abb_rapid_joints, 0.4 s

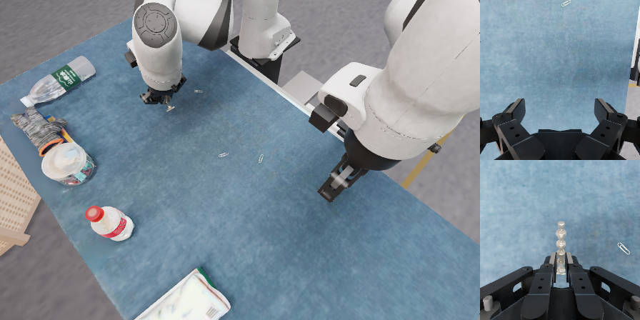R joints 33 7 -19 -146 -30 139 88, 416 -204 81, -4 -39 -92, -100 5 2, 11. L joints 2 -34 6 -156 3 120 48, 338 294 253, -4 -1 -100, -100 -3 4, 85. Camera 590 308 661, -31 -34 -89, -74 67 0
T_ROB_R: MoveAbsJ [33.3,6.7,-18.9,-145.5,-30.4,139.4,87.7], vmax, fine, tool0;
T_ROB_R: g_MoveTo 10.8;
T_ROB_L: MoveAbsJ [1.6,-33.7,5.5,-155.6,3.3,119.6,47.9], vmax, fine, tool0;
T_ROB_L: g_MoveTo 84.8;

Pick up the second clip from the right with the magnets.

T_ROB_R: MoveAbsJ [22.9,4.8,-23.3,-146.0,0.9,149.1,43.0], vmax, fine, tool0;
T_ROB_R: g_MoveTo 0.1;
T_ROB_L: g_MoveTo 84.6;
